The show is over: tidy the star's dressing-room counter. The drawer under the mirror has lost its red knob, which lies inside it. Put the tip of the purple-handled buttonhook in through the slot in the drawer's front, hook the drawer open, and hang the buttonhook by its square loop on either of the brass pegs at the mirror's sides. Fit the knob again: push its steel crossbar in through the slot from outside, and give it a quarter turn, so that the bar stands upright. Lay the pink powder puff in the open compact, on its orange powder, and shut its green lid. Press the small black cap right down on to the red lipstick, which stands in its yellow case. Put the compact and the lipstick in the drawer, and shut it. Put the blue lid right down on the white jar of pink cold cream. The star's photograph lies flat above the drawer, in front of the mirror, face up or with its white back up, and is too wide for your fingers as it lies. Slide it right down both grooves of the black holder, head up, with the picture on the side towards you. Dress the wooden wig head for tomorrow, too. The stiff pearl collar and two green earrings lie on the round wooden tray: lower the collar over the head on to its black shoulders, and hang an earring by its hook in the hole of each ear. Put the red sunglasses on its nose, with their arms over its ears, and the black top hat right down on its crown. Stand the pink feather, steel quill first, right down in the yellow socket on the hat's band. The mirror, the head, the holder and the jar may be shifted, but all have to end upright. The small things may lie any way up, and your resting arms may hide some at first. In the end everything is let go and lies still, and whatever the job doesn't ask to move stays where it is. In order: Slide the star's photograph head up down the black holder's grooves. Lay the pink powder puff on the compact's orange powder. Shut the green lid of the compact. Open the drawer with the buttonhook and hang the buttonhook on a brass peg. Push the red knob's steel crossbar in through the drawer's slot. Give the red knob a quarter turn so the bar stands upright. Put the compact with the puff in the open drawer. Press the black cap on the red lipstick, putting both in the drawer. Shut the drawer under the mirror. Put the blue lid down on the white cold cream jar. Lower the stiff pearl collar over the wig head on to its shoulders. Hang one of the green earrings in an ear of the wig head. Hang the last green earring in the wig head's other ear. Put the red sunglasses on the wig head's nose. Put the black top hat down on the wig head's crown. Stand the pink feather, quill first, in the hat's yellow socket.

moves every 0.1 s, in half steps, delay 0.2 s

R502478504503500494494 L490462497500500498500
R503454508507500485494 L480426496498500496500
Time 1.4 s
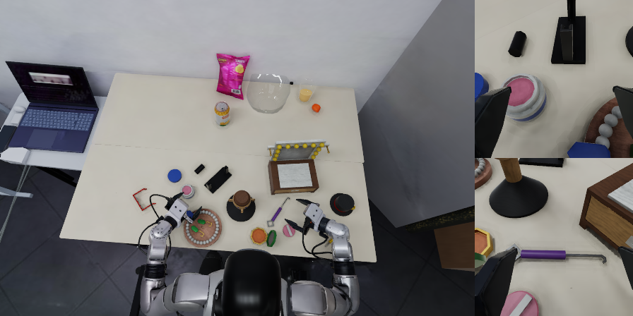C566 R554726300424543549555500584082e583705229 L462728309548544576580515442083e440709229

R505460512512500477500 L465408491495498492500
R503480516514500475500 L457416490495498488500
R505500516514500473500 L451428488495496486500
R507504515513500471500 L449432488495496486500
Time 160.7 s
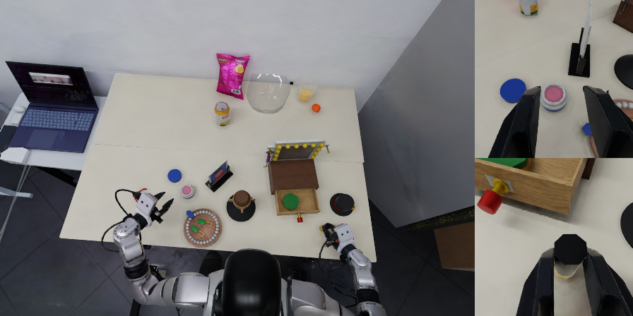C566 R587734286466557575591500541020e588685212 L446702305551542575582503443034e435704236

R495452507
R493444507
R493458507
R493474509
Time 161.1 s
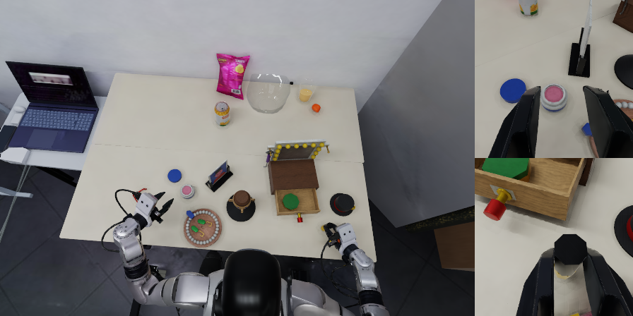C566 R587729286466557575591500541020e588682211 L446702305551542575582503443034e435704236

R495490507
R496496504
R496496502
R496496502
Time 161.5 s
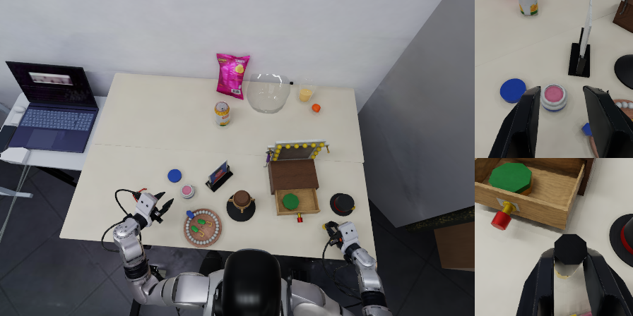C566 R587725286466556576591499541020e588679210 L446702305551542575582503443034e435704236

R496498502
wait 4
R512496501499486490490
R526490504500474480490
R535486507501466470490
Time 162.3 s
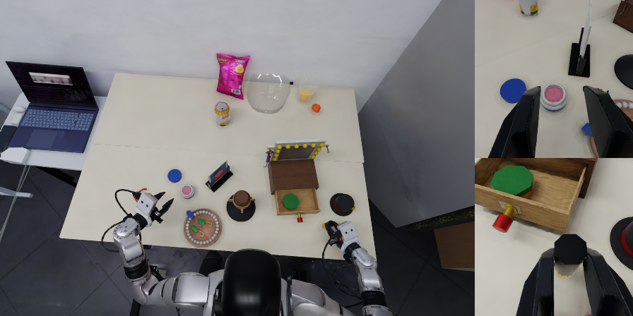C566 R586724287465556575590499543020e588679211 L446702305551542575582503443034e435704236

R535488507503468468490
R527492506503466468490
R523494506501466468490
R521496506501466468490
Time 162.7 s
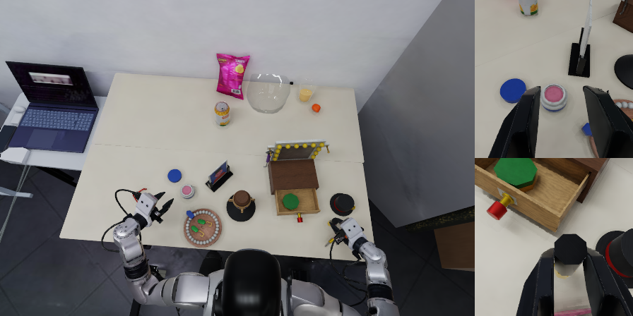C566 R590721289459560569579485560020e590677215 L446702305551542575582503443034e435704236

R518496504501466468490
R516498505501466468490
R514498505499466468490
R512500505499466468490
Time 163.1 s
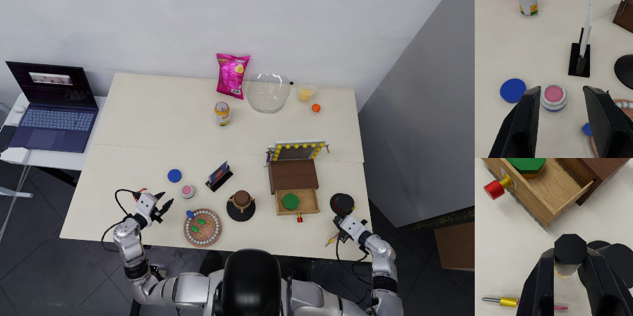C566 R591720291457567561560471575020e592676220 L446702305551542575582503443034e435704236

R512502505499466468490
R510502505499466468490
R510502505499466468490
R508504503499466468490
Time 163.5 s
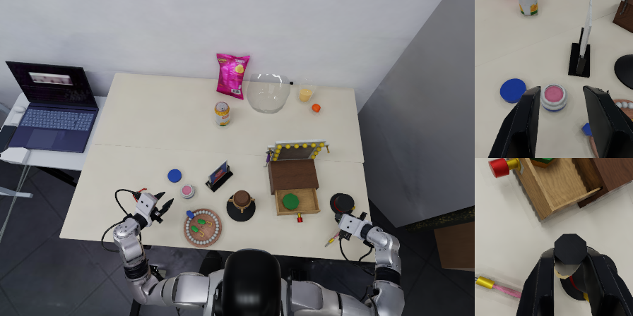C566 R592718293457574552536461585020e592676226 L446702305551542575582503443034e435704236

R506506503499466468490
R504506504499466466490
R504504504499466466490
R502504504499466466490
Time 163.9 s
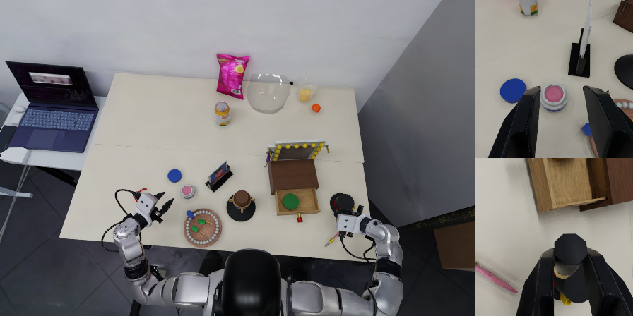C566 R591717295460580545509455589020e593676230 L446702305551542575582503443034e435704236

R501504506499466468490
R497506508499468468490
R495506508499468468490
R493508509499466468490
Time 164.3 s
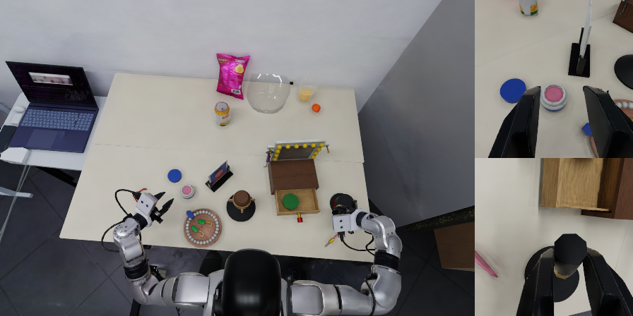C566 R589717297467587538481455587020e593677235 L446702305551542575582503443034e435704236

R487506509499464468490
R485506511499464468490
R485506509501466466490
R481506512501466468490
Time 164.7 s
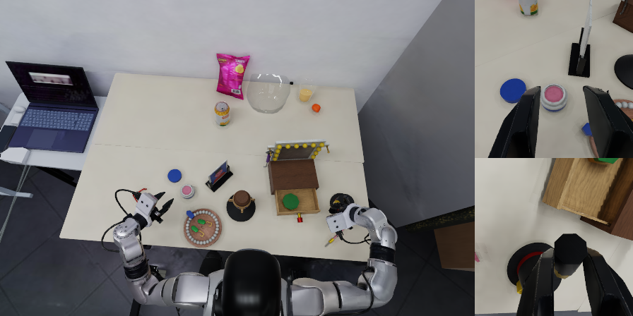C566 R587718299476592532456460580020e592678239 L446702305551542575582503443034e435704236

R481504512501466468490
R477504516501464468490
R477506514501464468490
R475506516501464468490
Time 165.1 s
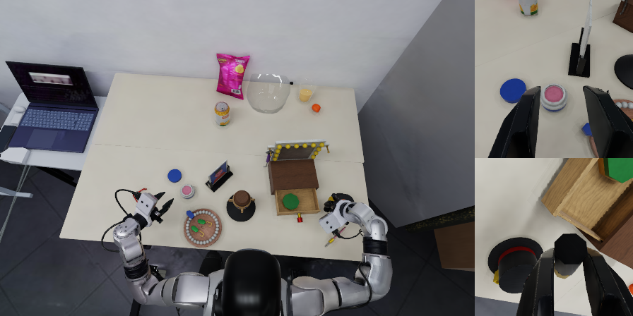C566 R582719301486595529433470568020e592679242 L446702305551542575582503443034e435704236

R473506516503466468490
R471506517503466468490
R471506515503468470490
R479502512502476478490
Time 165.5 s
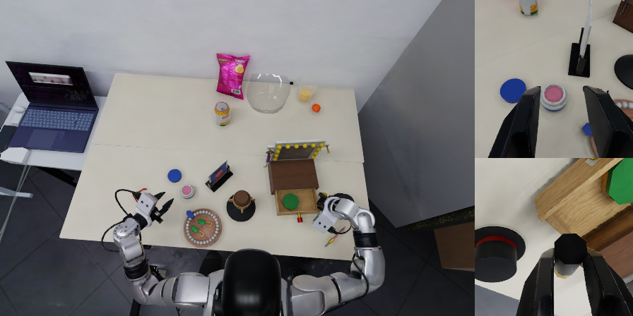C566 R577720303497596528416483551020e590681247 L446702305551542575582503443034e435704236

R483502510500482482490
R485502509501488486490
R483502512503488488490e497490514
R485500509503490490490e499486510
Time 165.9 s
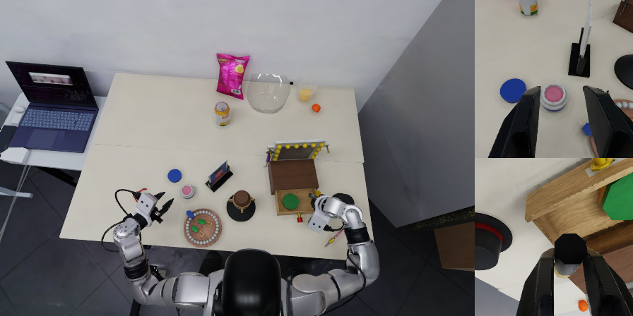C566 R572722304505596528408493538020e589682251 L446702305551542575582503443034e435704236

R487500509503492490490
R485502509501492492490
R485500511503492492490
R493496509503494494490
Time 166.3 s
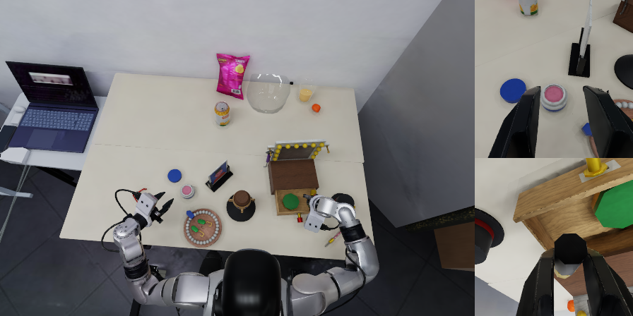C566 R570723305508595529405499532020e588682252 L446702305551542575582503443034e435704236

R497496506
R501494508
R501492508
R501492508
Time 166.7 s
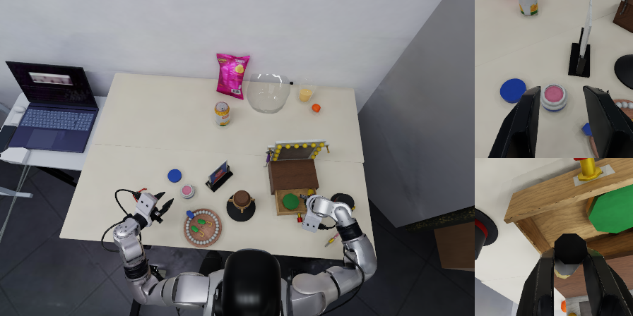C566 R568723305510595530404501528021e588682253 L446702305551542575582503443034e435704236

R501494508
R501496506
R500498504
hold
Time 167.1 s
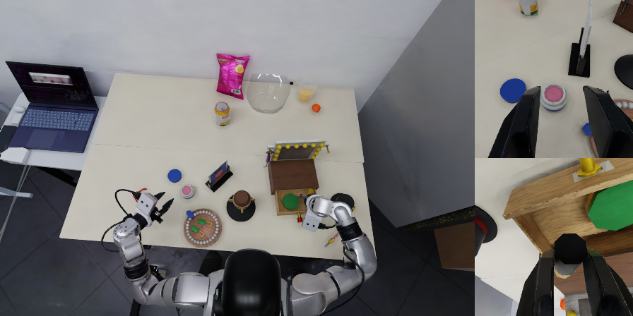C566 R568723305510595530404501528021e588682254 L446702305551542575582503443034e435704236

hold
hold
R502518500
R502534500500502500490
R502538500
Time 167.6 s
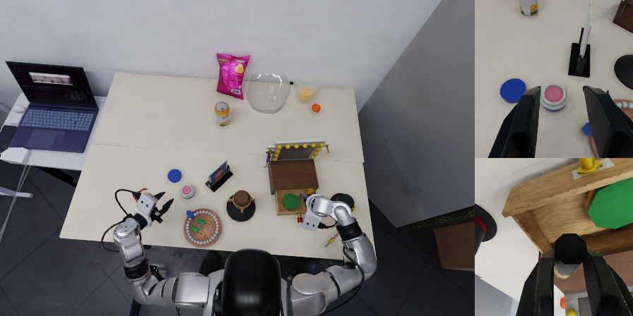C566 R568723306510595531404501528021e588682254 L446702305551542575582503443034e435704236

R502532502
R502528502
R502526500
R502522498
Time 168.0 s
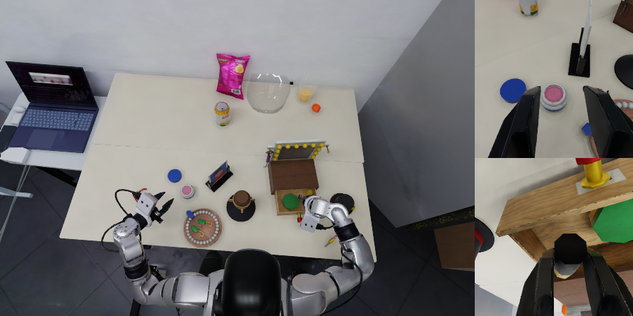C566 R568729306510595531404501529021e587685253 L446702305551542575582503443034e435704236

R500518498
R500518498
R500520498
R502518498
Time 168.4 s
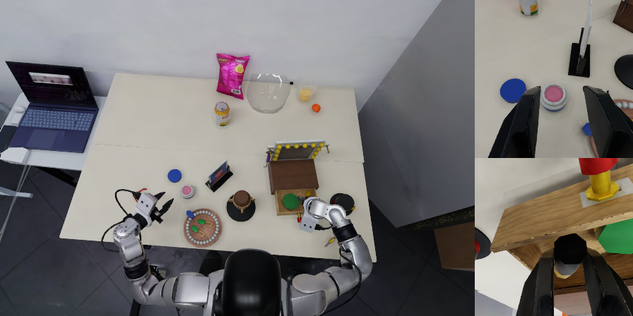C566 R568732306511595531404501529021e587687253 L446702305551542575582503443034e435704236

R500510498
R500506498
R500504498498500502514
R500504498498500502508
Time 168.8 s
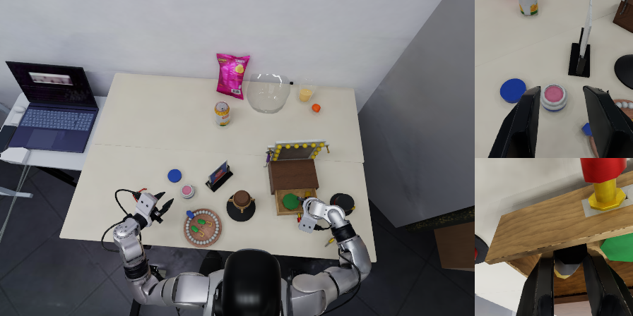C566 R568734306511594531404501529021e587688253 L446702305551542575582503443034e435704236

R498502498498500500506
R498502496
R498502498
R498500498
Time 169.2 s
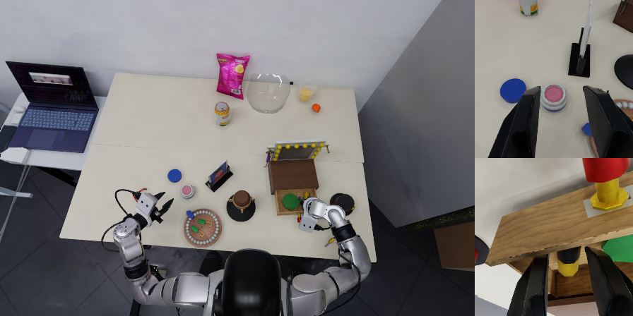C566 R569735306511595530405501530028e587688253 L446702305551542575582503443034e435704236

hold
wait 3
R500472498
R500444498
R498428498501504506472
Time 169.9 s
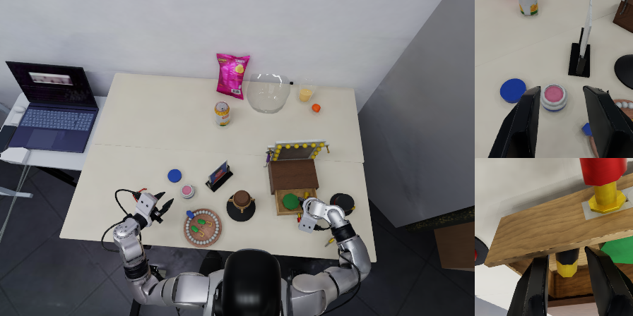C566 R568734306511595530404501529028e587687253 L446702305551542575582503443034e435704236

R496430498501508512472
R497452494502520520484
R497472494500530526500
R497484492501536530500
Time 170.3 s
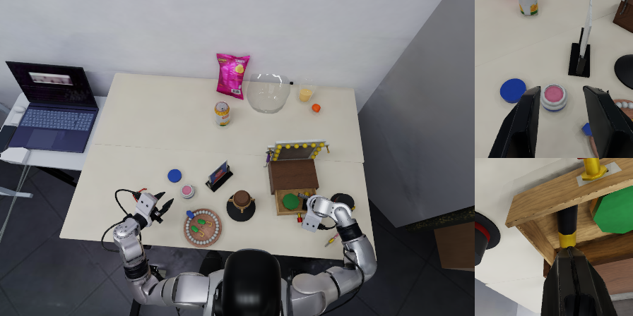C566 R569724305509595529406499533000e588682253 L446702305551542575582503443034e435704236

R499488494503536532500e512480473
R499488494503538532500e511480471
R499492494503538532500
R493498493501536534500
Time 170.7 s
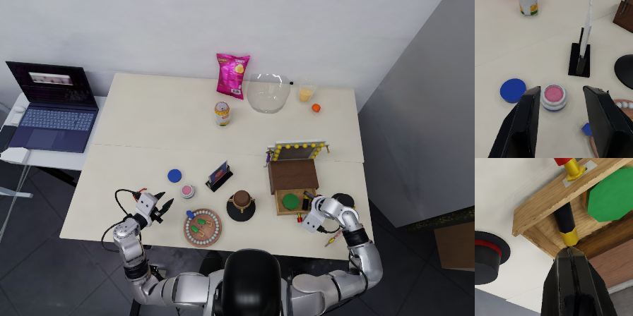C566 R570721303500596528416485552000e590680248 L446702305551542575582503443034e435704236

R500490498503538532500
R500490500505538532500
R500492500505538532500
R502492498505536532500
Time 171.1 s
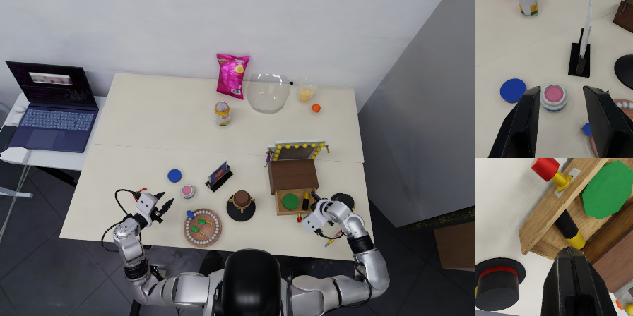C566 R570722301489595528433472569000e592678243 L446702305551542575582503443034e435704236

R500490500505536532500
R500492500505538532500
R500494502505538532500
R502496500505538530500
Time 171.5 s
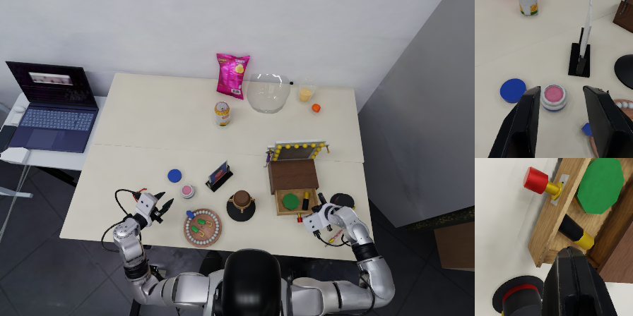C566 R571722299478593531456462582000e592676238 L446702305551542575582503443034e435704236

R502494502505536530500
R502496502505536530500
R502496504505538532500
R504498502505538530500
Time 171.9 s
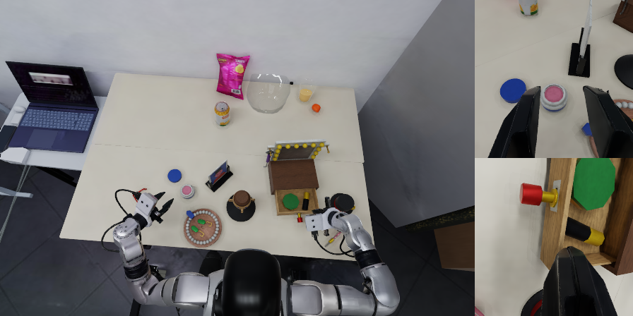C566 R572724297470588536483458589000e593673234 L446702305551542575582503443034e435704236

R504498502505538530500
R504498504507536530500
R504500504507538530500e500522472
R506504501505536530500e500528472
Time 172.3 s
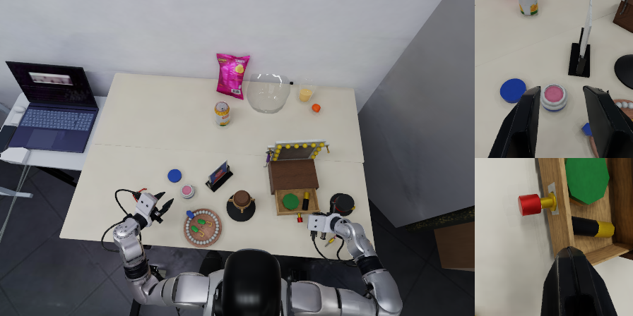C566 R573726296464583543511458590000e593673230 L446702305551542575582503443034e435704236

R506504501504534526500
R506502501504524518500
R506504501501522514500
R506508499501520514500
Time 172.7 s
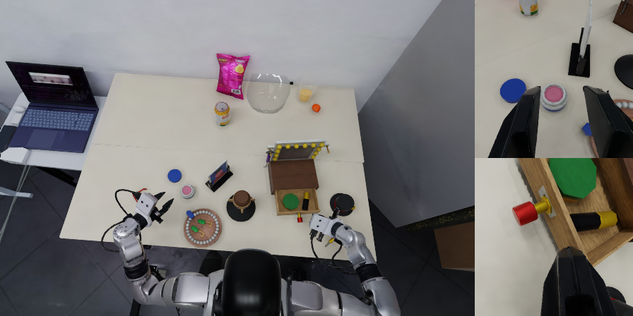C566 R573727295461576552536460584000e592676225 L446702305551542575582503443034e435704236

R506512497501522516500
R506510495501518514500
R504504498501510508500
R504500500
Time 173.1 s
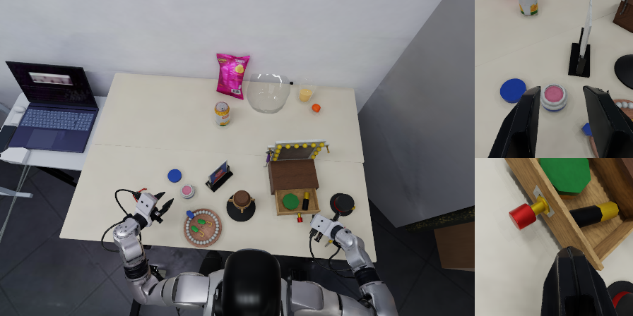C566 R574729294461572557549464579000e592679223 L446702305551542575582503443034e435704236

hold
R504500502
R504500502
R504500502
hold
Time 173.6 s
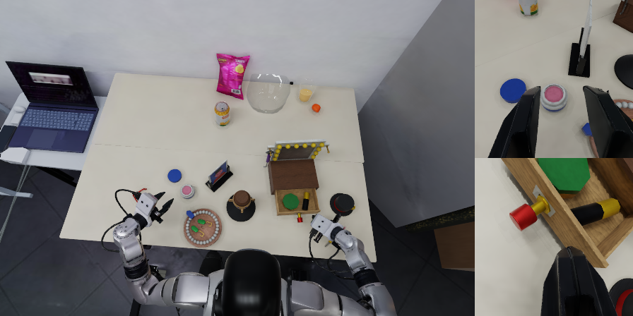C566 R574730294461571558552465578000e592679222 L446702305551542575582503443034e435704236

hold
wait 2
R499508510
R498518522
R498522524
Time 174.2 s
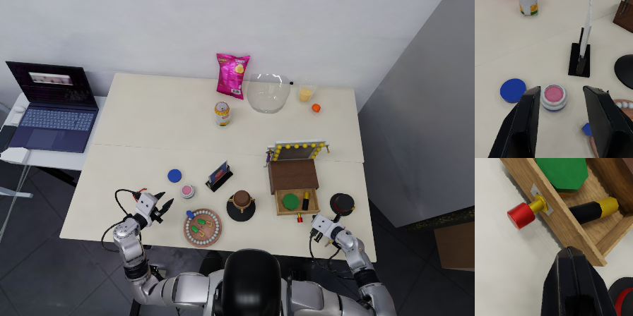C566 R574729295461570559553465577000e592680223 L446702305551542575582503443034e435704236

R502524518494502499500
R502518528494502499500
R502512542
R500512550
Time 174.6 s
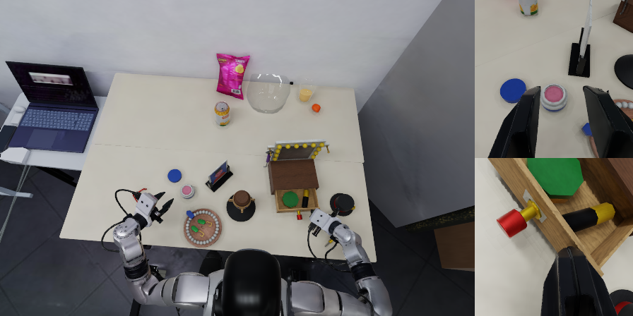C566 R574731300460569560553464577000e592684227 L446702305551542575582503443034e435704236

R500512550494502499500
R503512552494502497500
R503512552494502497500
R504512544
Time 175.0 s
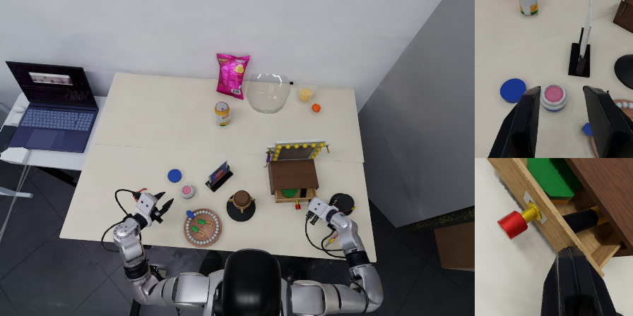C566 R573731310460569560553464577000e591689235 L446702305551542575582503443034e435704236

R505512534
R506508526
R504504524
R504502522
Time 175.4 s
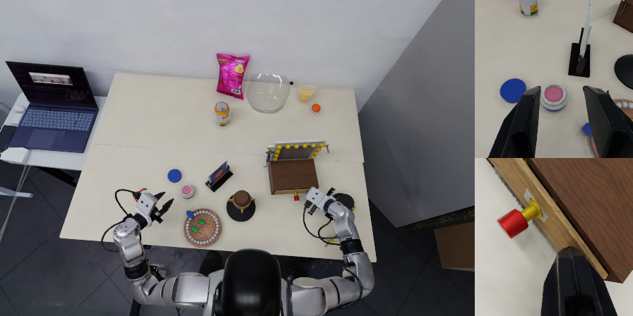C566 R573732318460570559554465577000e589692243 L446702305551542575582503443034e435704236

R502500524
R502494522
R500490518508500497500
R498488504508498497500
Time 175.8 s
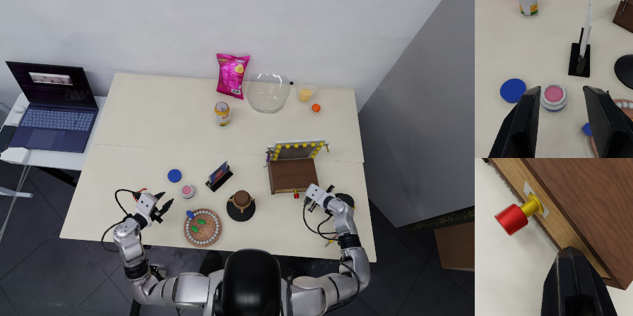C566 R573734320461572557554468578000e587693246 L446702305551542575582503443034e435704236

R498488496508500497500
R497488490
R495486492
R495488494
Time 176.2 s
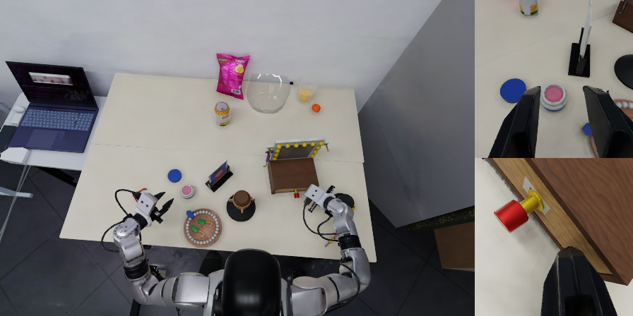C566 R574734320462572558553466577000e588693245 L446702305551542575582503443034e435704236

R497488492
R499490488
R499490488
R497490494
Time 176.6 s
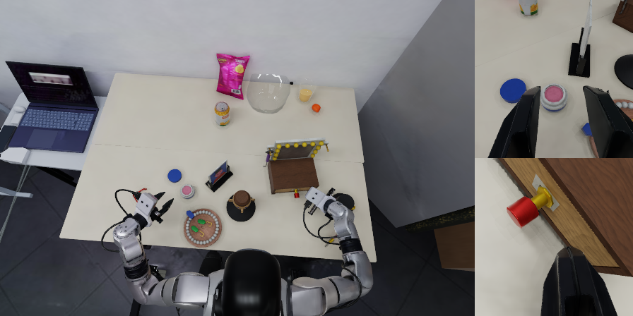C566 R574733318462572559553465577000e588692243 L446702305551542575582503443034e435704236

R496490500
R496490504
R498492504
R498492504
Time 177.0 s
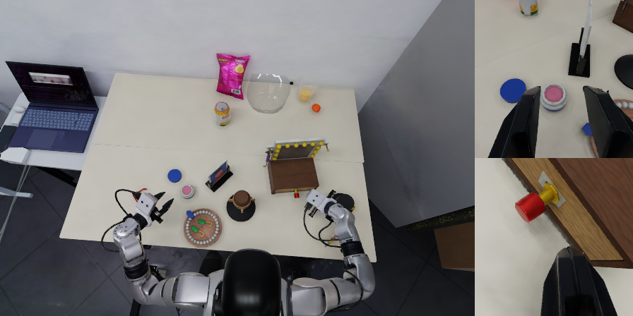C566 R574733316462571559554465577000e589692241 L446702305551542575582503443034e435704236

R498492504
R498492504
R498494502
R498496502
hold
